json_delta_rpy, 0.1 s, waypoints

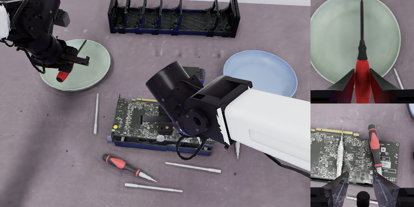R 302 -61 102, 52 8 -85, 10 -99 -3, 34. L 441 238 86, 39 -6 -92, -18 -98 -2, 22. Camera -38 -41 621, 59 7 -81, 11 -99 0

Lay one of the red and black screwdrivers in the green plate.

{"right": {"position": {"x": 6.0, "y": 18.9, "z": -3.4}, "rotation": {"roll": -1.0, "pitch": 3.5, "yaw": -0.7}, "grip": 0.37}, "left": {"position": {"x": 13.3, "y": 14.2, "z": -3.3}, "rotation": {"roll": -1.0, "pitch": -0.5, "yaw": -3.9}, "grip": 0.00}}
